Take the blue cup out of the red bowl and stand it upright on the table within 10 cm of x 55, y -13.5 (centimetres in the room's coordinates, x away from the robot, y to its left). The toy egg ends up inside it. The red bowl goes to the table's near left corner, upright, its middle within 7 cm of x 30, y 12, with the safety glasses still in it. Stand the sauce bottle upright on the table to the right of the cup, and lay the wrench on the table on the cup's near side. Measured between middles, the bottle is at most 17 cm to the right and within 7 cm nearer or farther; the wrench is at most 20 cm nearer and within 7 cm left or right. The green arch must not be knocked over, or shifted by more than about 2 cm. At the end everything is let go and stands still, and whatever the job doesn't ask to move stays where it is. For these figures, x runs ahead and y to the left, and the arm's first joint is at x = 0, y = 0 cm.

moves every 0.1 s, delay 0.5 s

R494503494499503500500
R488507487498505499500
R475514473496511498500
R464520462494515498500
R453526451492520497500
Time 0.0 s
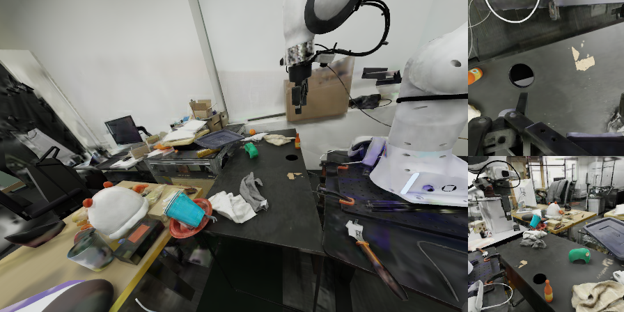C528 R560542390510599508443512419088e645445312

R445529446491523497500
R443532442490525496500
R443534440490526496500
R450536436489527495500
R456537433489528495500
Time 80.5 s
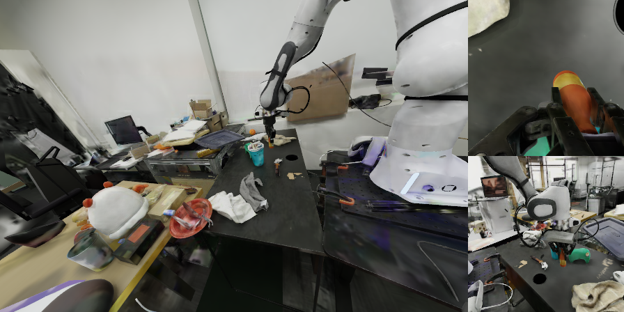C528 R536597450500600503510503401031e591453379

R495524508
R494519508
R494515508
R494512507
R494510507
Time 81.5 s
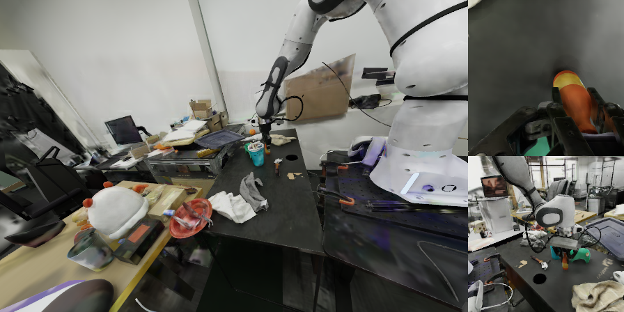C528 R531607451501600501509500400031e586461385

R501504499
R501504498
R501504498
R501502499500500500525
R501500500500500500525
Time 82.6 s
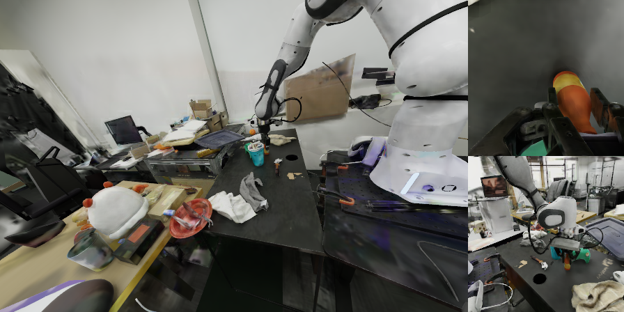C528 R530609453501600501509501400042e585463387

R500431490
R497422484497501500500
R483421468493502501500
R471424453490504502500
R457440439488504503500
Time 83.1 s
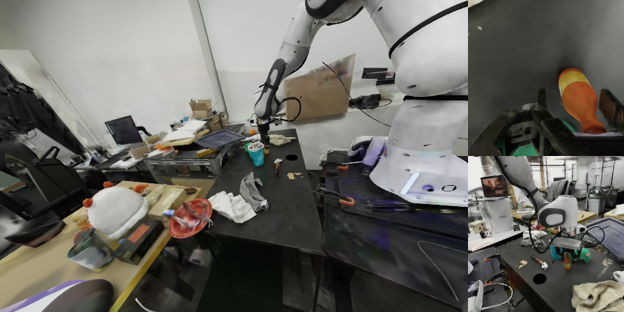C528 R529606455500600502509502400056e585462386

R447454431487505503500
R442470427486505503500
R439480426485505503500
R439486428485505503500
R437490430485505504500
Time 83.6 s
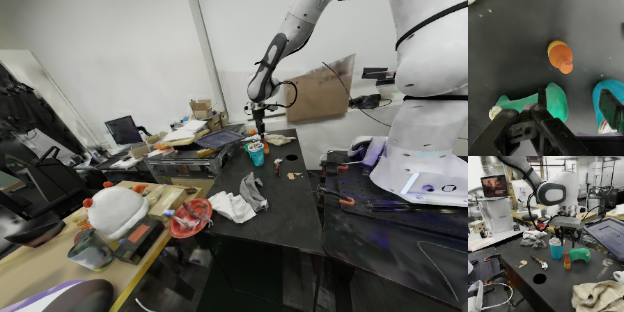C528 R522583450500600499507499400056e588453376

R436493431485505504500
R435494432485505503500
R434494432485505503500
R433493432485505503500
R433493432485505503500
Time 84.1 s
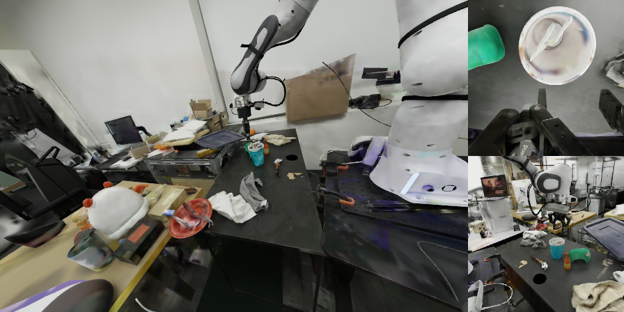C528 R499574425496599486502486401056e584451370

R433493432485505503500
R432495433484504503500
R432498433484504503500
R435503436485504503500
R437508439485504503500
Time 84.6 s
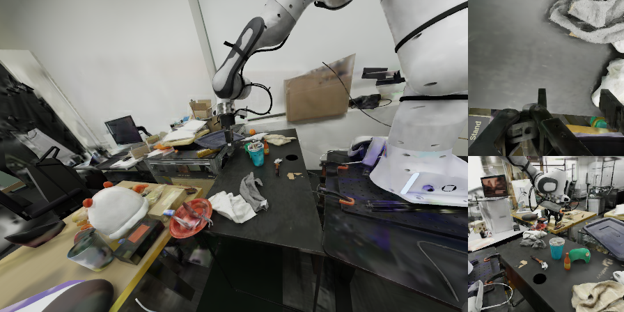C528 R474575401491596474496474404056e575456370

R445512449487504503500
R451514457488503503500
R462511470490503504500
R470508478492503504500
R480499486494502503500
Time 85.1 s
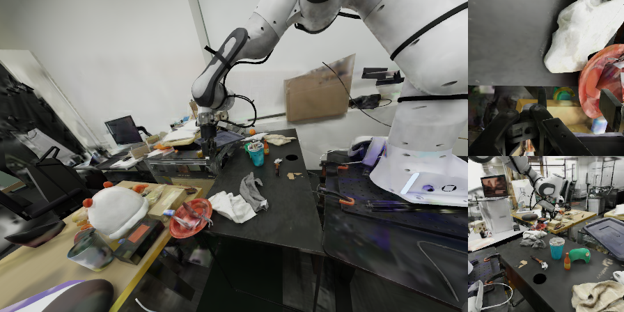C528 R450577377486591462492461408056e563465371

R487492491495501503500
R491487493495501502500
R493486494496501502500
R495486493496501502500
R496487492496500502500
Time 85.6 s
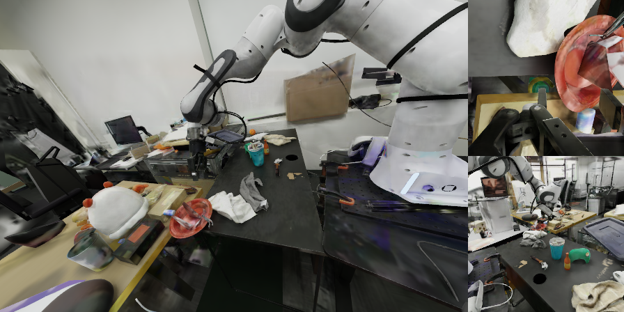C528 R436586364484588455490453412056e554477371

R498489493497500501500
R501492496
R503495498
R505496500
R505497500
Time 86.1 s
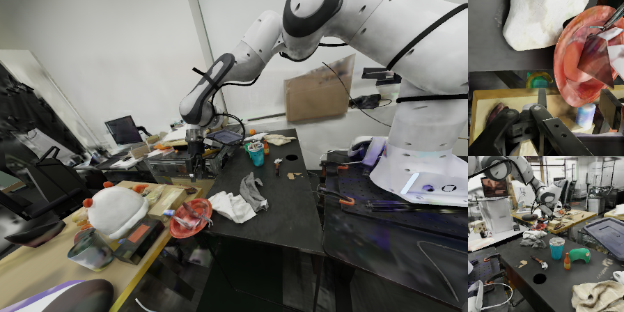C528 R434586364482587454490452413056e553479371

R505497501
R504498501
R504499501
R503500501
R503501500
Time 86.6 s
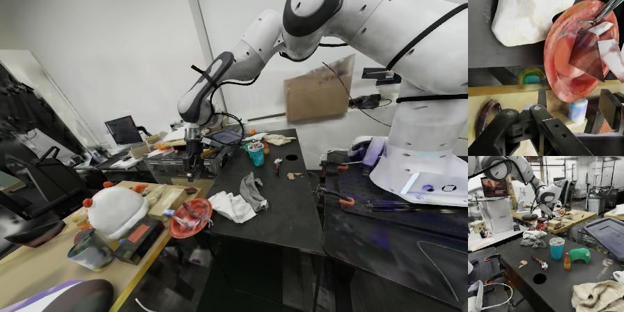C528 R432584362481586452489450414056e553479371

R502502500
R502502500
R502501500
hold
hold
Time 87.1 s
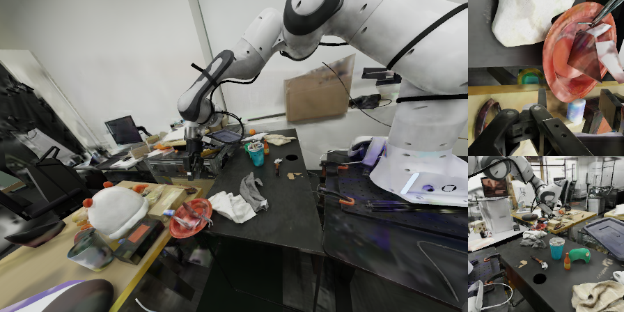C528 R433583363481586452490449414056e553478371

hold
hold
hold
hold
hold
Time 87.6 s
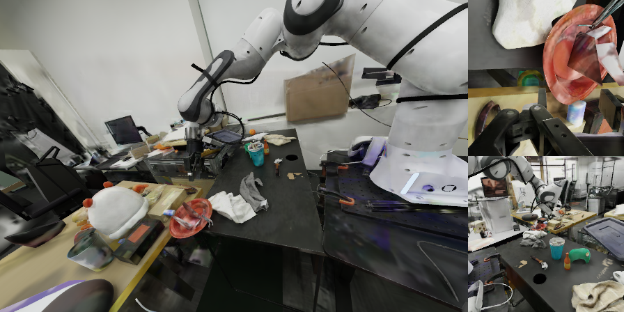C528 R433583362482586452490449414056e553478371

R498510500494500501482
R498520500487500502482
R497531501480500503485
R495540502475500503494
R490544502472500504500
R484544502471501505500
R479539494477501505500
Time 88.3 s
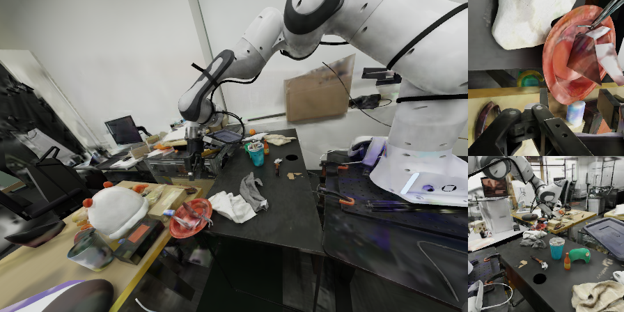C528 R434584362481585450490448415048e553479372

R477533487484501504500
R476526481490501503500
R477518479494501502500
R480513483497501502500
R483512487
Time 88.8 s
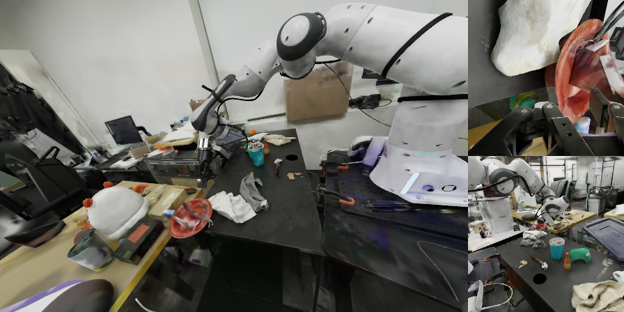C528 R437597362480568429492427432037e552493381

R484512492
R485513495
R486513497
R486513497
R486513496
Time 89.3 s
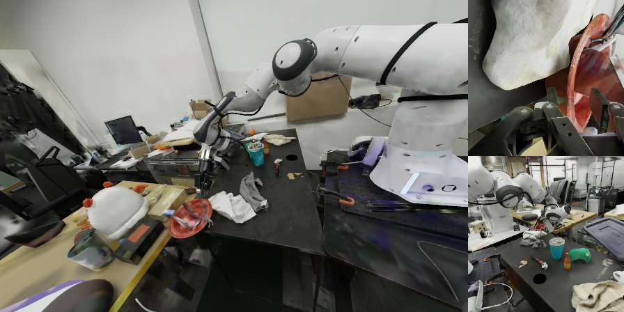C528 R434605355479560423494420440037e549505382

R485514495
R485514495
R486512498
R487511500
R487509502
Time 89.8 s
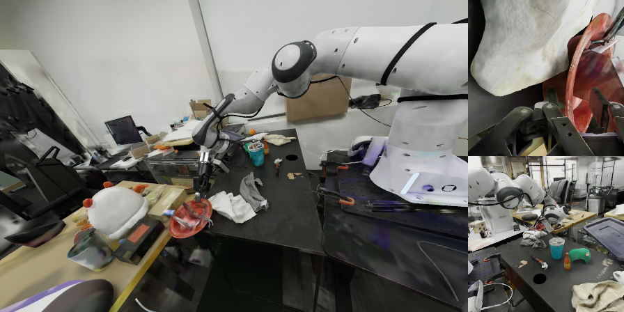C528 R433606352480560422494420440037e548506381

R488508503
R488508503
R488508502
R490508502
R492506502
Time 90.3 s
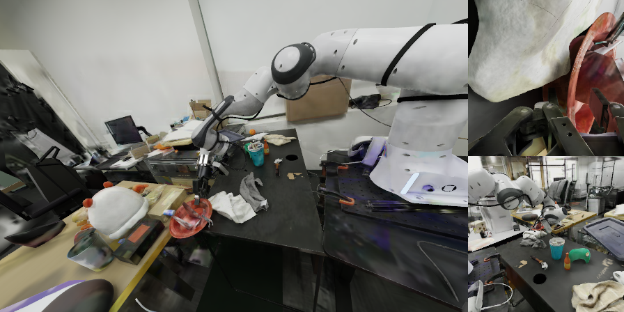C528 R432608350480560422494420440037e547508380

R495503502
R497500502
R499498502
R501498501
R502499500
R503500499
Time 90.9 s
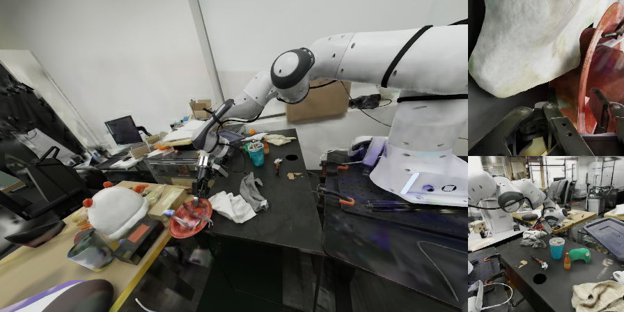C528 R429610350477559422494420441037e547511379

R503500499
R503500500
R503500500
R504500500
R504500500
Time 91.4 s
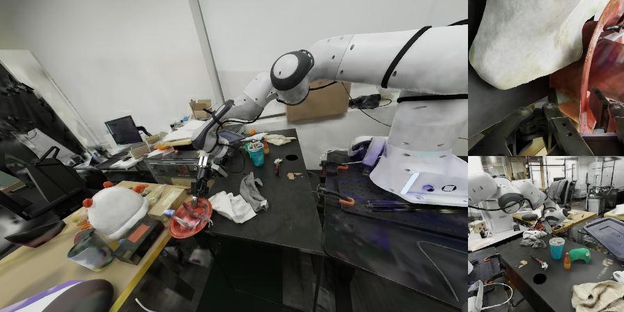C528 R428610350476559423494419441037e546512379

R504500500
R504500500
R503500500
R503499500
R503499500
R503499500
R502499500500499499462
R502498500500499499462
R502498501500500499465
R501498501500500500474
R501500501500500500483
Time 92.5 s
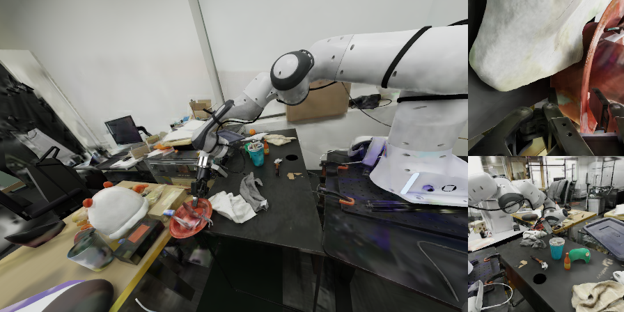C528 R428611350477559423494420441037e546512379

R500502501500500500487
R500501500500500500487
R500501500500500500487
hold
hold
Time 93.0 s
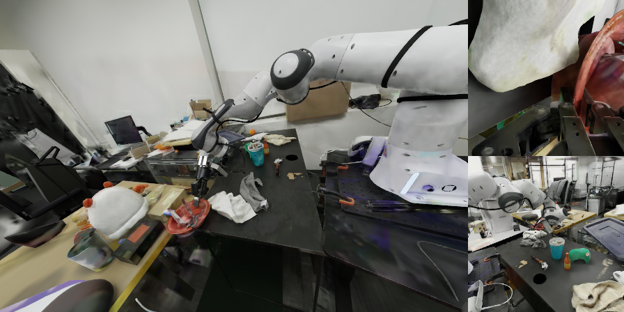C528 R429610350478559423494420441013e546511379

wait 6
R500492500
R500482500
R500468500
R499454500
R499442499
R501435497
R507425497497501501490
R512417496497502501490
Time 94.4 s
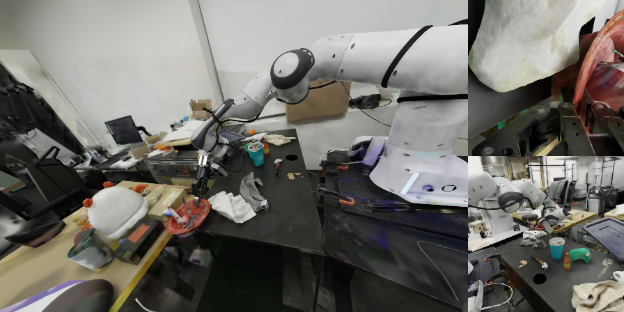C528 R429609351478560423494420440013e547510379

R536424500496503501490
R558434504497504500490
R579453508497504500490
R590468510499504501490
R594480510500504503490
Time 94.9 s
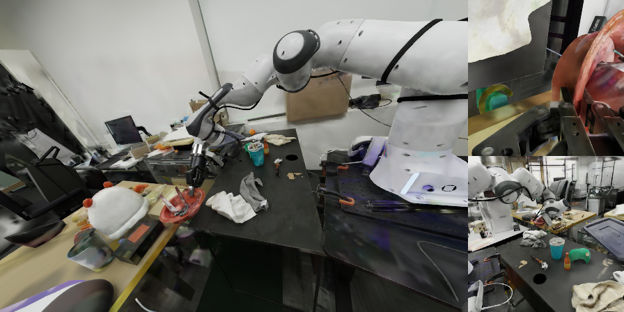C528 R428592352478561424493422438013e550498380

R594486508501504503490
R591488506502504504490
R588487506503504504490
R584486507503504505490
R582485507504503505490
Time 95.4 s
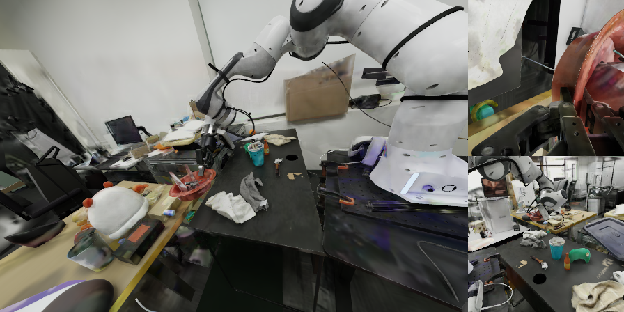C528 R449575357476559423489419442013e566475383

R581484507503503505490
R580483507503502505490
R577486508503502505490
R575490509503501505490
R568500509503501505490
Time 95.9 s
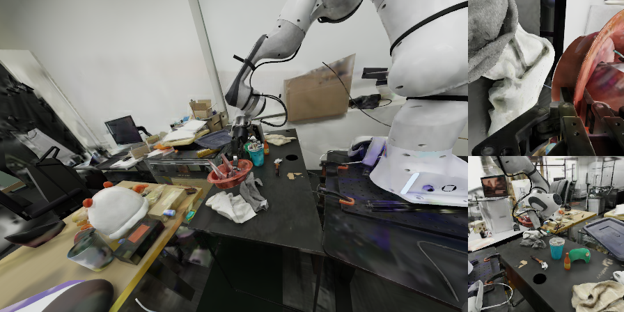C528 R485576363472558424485419444013e585457380

R562510509502501506490
R543526506502501506490
R528540503501500506490
R509548502502498505490
R496552502502496505490
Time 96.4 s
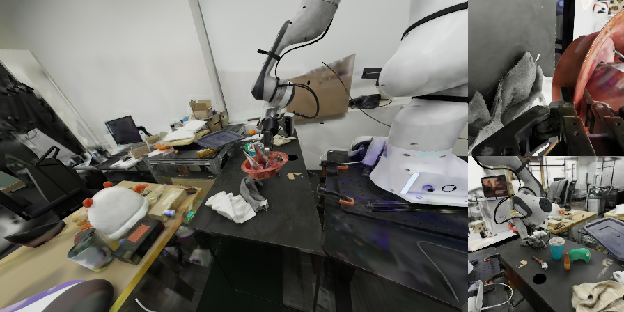C528 R519577369469559426481419444013e598446369

R487549502501495505490
R483545503501495506490
R480536506501496506490
R479528508501496506490
R480523508501496506490
